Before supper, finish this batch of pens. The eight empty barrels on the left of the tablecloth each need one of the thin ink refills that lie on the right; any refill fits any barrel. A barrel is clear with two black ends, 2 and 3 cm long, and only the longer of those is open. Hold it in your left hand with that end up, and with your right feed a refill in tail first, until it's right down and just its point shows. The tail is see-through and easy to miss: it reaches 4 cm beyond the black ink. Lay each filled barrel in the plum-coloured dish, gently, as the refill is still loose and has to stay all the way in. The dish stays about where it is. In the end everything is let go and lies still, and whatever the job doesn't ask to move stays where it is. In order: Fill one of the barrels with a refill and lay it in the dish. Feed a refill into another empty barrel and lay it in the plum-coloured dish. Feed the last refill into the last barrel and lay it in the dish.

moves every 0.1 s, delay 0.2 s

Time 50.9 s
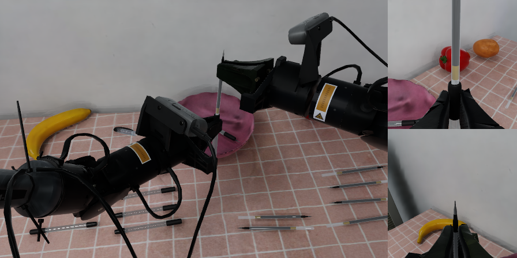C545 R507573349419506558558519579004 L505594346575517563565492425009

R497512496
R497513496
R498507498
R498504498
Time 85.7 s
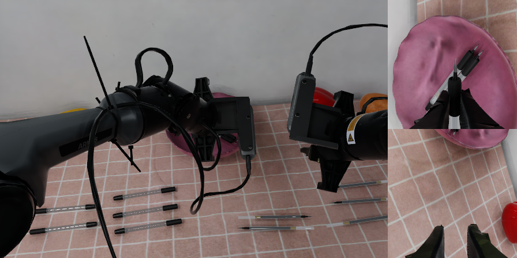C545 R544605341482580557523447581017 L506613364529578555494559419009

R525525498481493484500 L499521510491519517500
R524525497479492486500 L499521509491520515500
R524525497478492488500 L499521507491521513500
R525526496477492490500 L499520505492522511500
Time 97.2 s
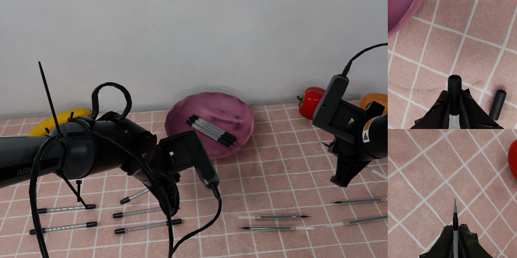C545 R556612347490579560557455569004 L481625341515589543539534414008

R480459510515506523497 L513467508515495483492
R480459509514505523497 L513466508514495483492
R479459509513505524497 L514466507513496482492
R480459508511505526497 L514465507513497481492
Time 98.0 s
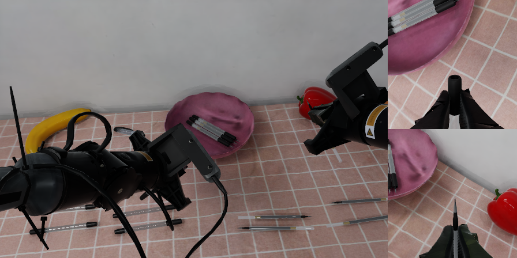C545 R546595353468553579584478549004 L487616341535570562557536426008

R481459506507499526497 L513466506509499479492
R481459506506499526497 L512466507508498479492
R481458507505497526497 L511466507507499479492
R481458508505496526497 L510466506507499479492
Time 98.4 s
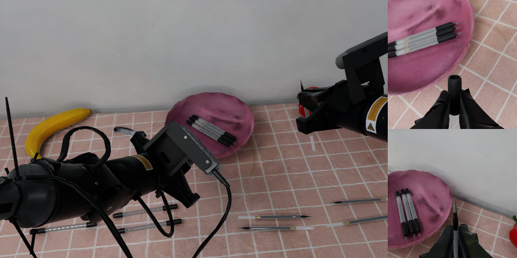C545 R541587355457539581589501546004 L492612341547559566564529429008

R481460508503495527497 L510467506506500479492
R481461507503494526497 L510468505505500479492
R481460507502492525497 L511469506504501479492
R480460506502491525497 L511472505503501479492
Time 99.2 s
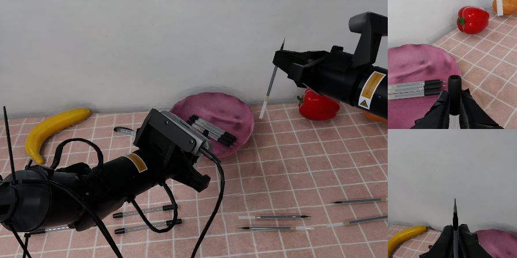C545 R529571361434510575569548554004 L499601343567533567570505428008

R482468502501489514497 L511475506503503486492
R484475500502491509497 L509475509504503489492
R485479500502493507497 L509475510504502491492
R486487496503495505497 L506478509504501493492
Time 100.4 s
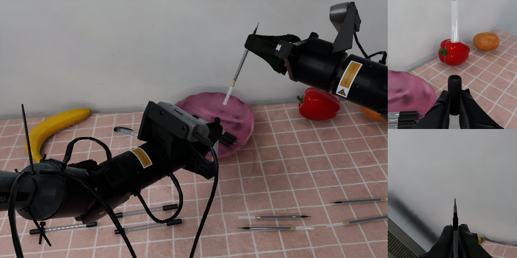C545 R519567361423497564548563561004 L505597345575519563566491425008

R494492495503499501497 L500494500
R495490496503499501497 L500496500
R496489496503499502497 L500498500
R496489496503499502497
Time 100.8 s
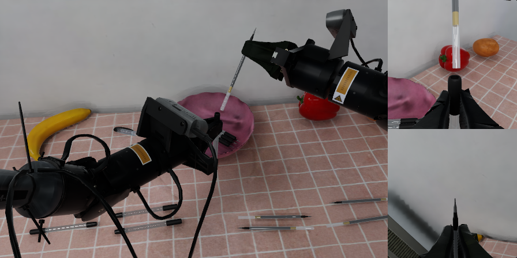C545 R519568360423498564548563561004 L505595345575518563565492425008

R497489497503500501497
R497489497503500501497
R497490497
R499491498
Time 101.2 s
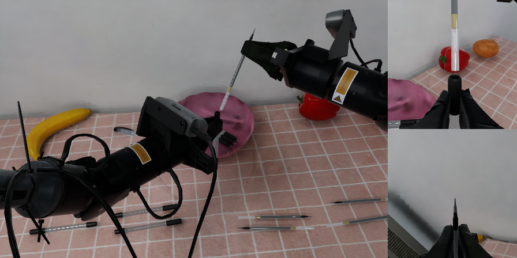C545 R518568360423497564548563561004 L505595345575517564565492425008

R500493498
R500495499
R500497499
hold
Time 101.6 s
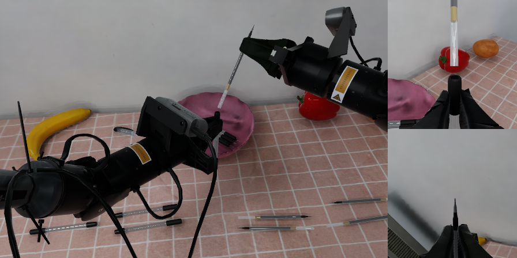C545 R518566359423495564548562562004 L505595345575517564565492425008

hold
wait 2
R498504498
R496506496
R496507496
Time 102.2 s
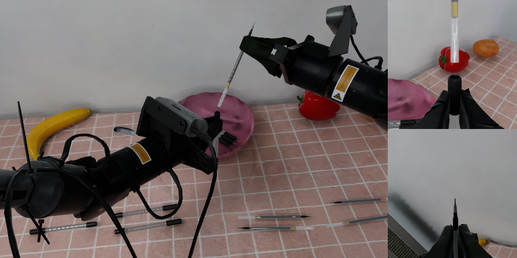C545 R518566359423495564548562563004 L505595345575517564565492425008

R497508497
R498509498
R499509499
R501508501
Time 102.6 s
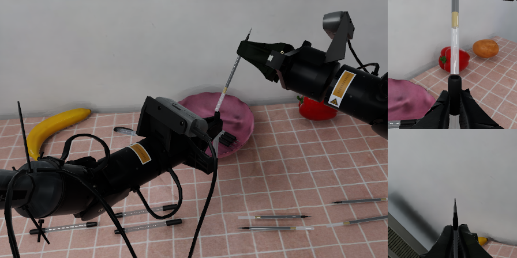C545 R516567358423494564548561563004 L505595345575517564565492425008

R502508502
R503508503
R503508504
R503508504
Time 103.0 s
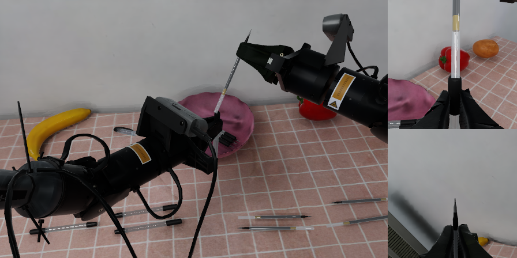C545 R516567357423494563547561564004 L505595345575517564565492425008

R503508504
R502507503
R502507503
R502507503
R502507503
R501506503
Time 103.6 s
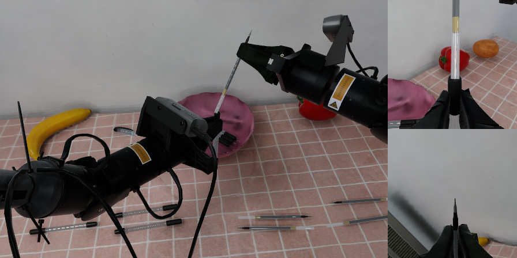C545 R517568358423493563547562563004 L505595345575517564565492425008

R501505502
R500503501
hold
hold
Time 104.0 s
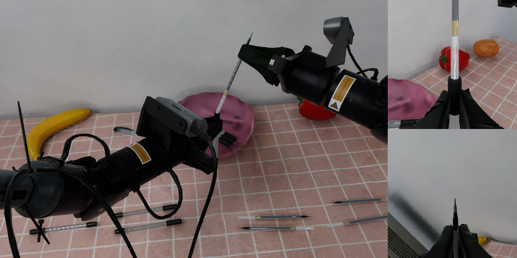C545 R517568358423494563547562563004 L505595345575517564565492425008

hold
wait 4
R496498496504499495507 L500500500500500500507
R491495492509499490500
R487494489513498486500
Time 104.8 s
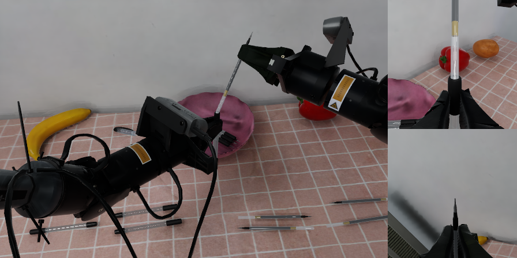C545 R517568358423494563547562563004 L505595345575517564565492425008

R485493487515498483500
R484495486516498482500
R483497485516499481500
R483503485515499482500
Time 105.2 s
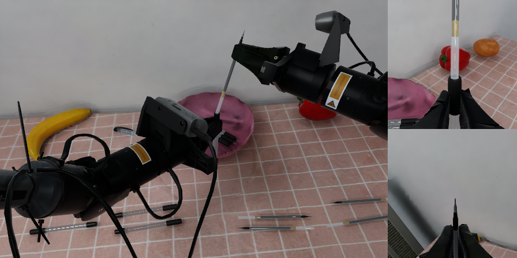C545 R513566355420497560553544573004 L505595345575518564566492425009

R484509485514500483500
R488520487509500488500
R492528489505500492500
R497518493
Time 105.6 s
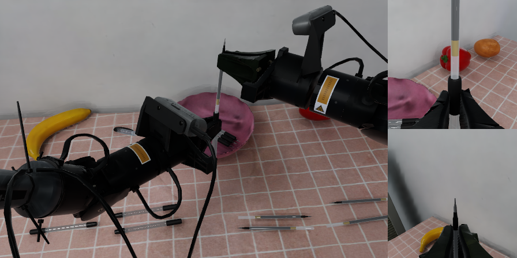C545 R507569350418503558557519580004 L504594346575517564566492425009

R498517495
R499516495
R499516495
R499511496
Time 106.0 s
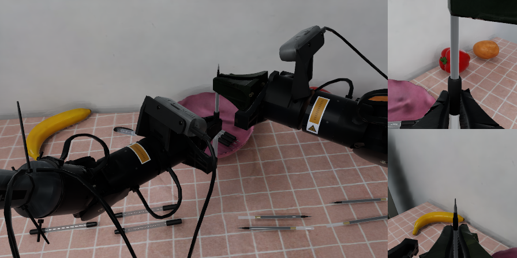C545 R506577349418506557558516580004 L505594346575517564565492425009

R499508496500501503500
R499506496500501503500
R499506496
R499505497
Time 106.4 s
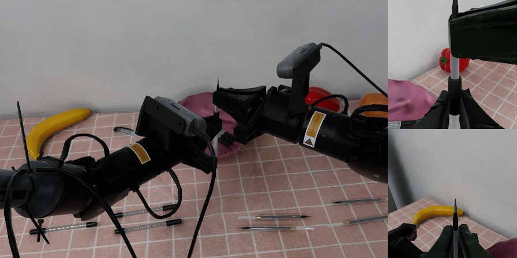C545 R506582348419506558558516580004 L505594346575517564565492425009

R499502497
R499502497
R499503497
R499503497
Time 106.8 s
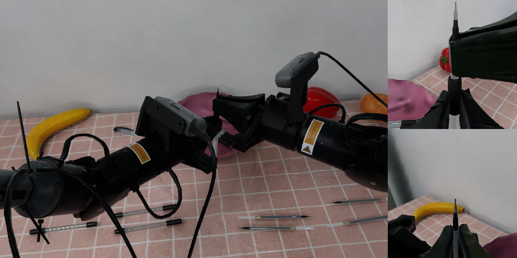C545 R506584347419506558558516580004 L504594346575517564566492425009

R500500497
R500497497
R500496498
R500496498
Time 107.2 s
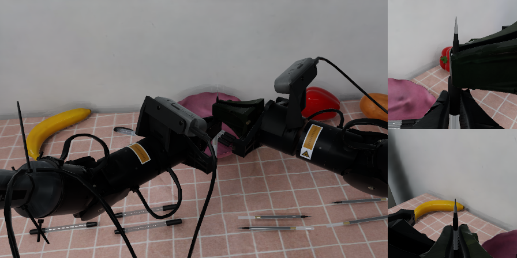C545 R506586347418506558558516580004 L504595346575517564566492425009

R500496498
R500496498
R500496498
R499496499
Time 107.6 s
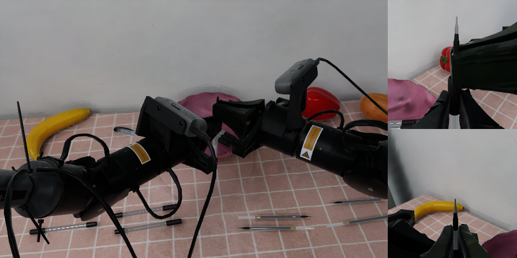C545 R506586347419505558558517580004 L505595346575517564566492425009

R499496499
R499496499
R500497500
R500497500
R500497500
R500497499
R500498500
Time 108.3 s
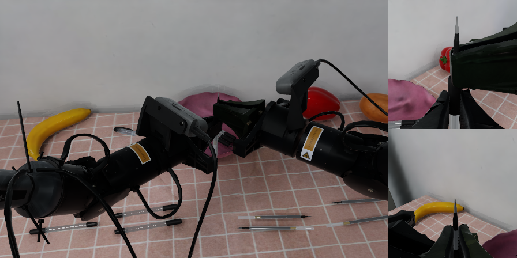C545 R506586347419505558558518579004 L505594346575517564565492425009

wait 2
R500499500501500500514
R500499500500500500514
R499500500500500500508
R500502500
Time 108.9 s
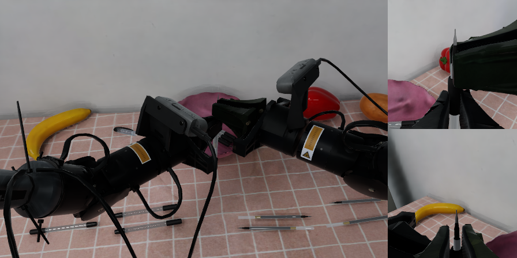C545 R506585347419504558558517580017 L505594346575517564565493425009

R500503501
R500503501
R505502497
R510502493
R513502490501502495500
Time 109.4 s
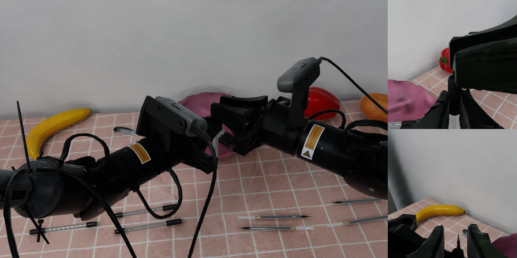C545 R506585346419504558558518579017 L505594346575517564565493425009

R517501491503504491500
R517504493506506484500 L500502501502499507500
R517508495506508480500 L499504502505498513500
R518511497506508477500 L499504503508498519500
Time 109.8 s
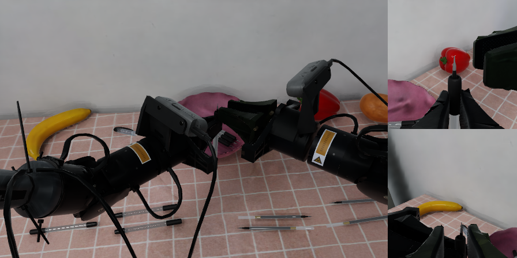C545 R510584343421507561561511578017 L504595346575518564566493425009

R518512497505508477500 L500502503510498522500
R518514496504507476500 L501502504510499524500
R518515495504506476500 L501503505509500524500
R520517495503505475500 L501504506508501525500
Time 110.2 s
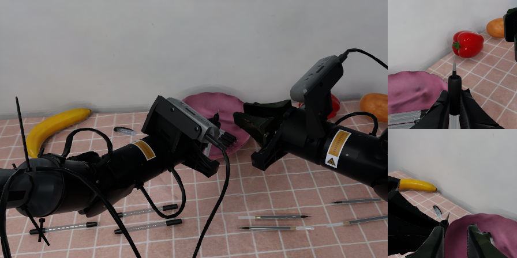C545 R516586342430521568568490573017 L503597347567530568567515427009

R521517495502504475500 L501505506507501525500
R522518495500504475500 L501506507506502525500
R522519495499503475500 L501507508506503525500
R523520494498502475500 L502509509504504525500
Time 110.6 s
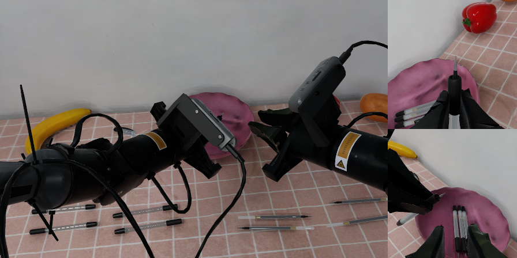C545 R522589340441535573566469569017 L503600350558543570558538428009

R524521494497501474500 L502513509503505525500
R525521495496501475500 L502518509500506526500
R525520495495500475500 L502520509499506526500
R524518496494499476500 L502521510498508526500
